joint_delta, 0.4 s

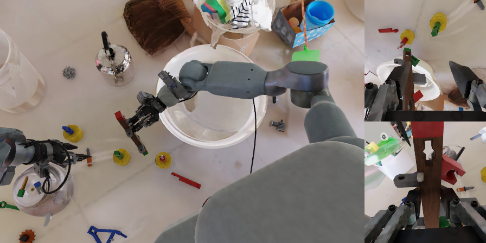R joints -9 61 -54 70 62 -8 -52, 427 125 315, -17 93 -32, 92 3 -40, 28. L joints -51 -21 110 -93 121 -29 -51, 412 297 347, -2 -45 -89, 85 47 -26, 59. Camera 110 68 1198, 28 -14 -95, -44 -90 0

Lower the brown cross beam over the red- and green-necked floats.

R507497495516435524511472 L500500500499501500501502
